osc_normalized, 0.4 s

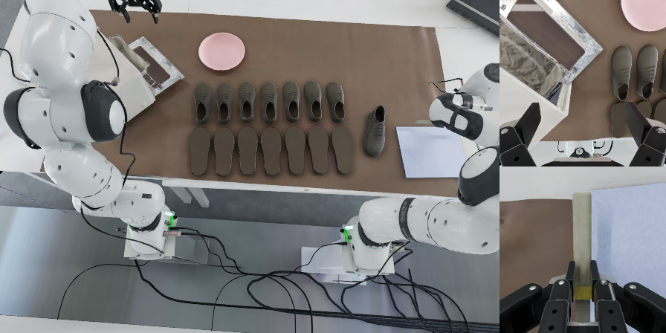R 392 -670 88, 11 -20 -97, -99 -2 -11, 18. L 555 409 332, -8 -3 -100, 0 -100 3, 88. Camera -180 20 1085, 33 2 -94, 6 -100 0

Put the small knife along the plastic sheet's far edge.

[0.002, 0.002, -0.168, 0.002, 0.000, -0.001, 1.00, 0.000, 0.000, 0.000, 0.000, 0.000, 0.000, -1.00]
